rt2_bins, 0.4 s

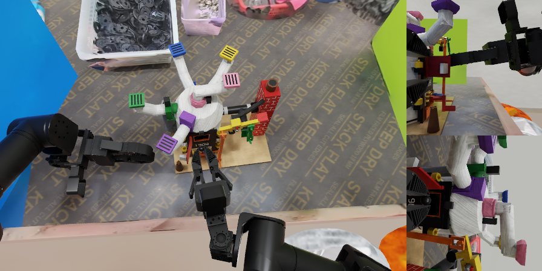R 433 3 145, 96 19 -19, 20 -98 4, 12. L 440 141 128, -6 -100 0, 0 0 -100, 31. Camera 146 3 873, 42 0 -91, 0 -100 0

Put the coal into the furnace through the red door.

0 141 128 124 133 126 122 255 128 128 128 128 128 128 168
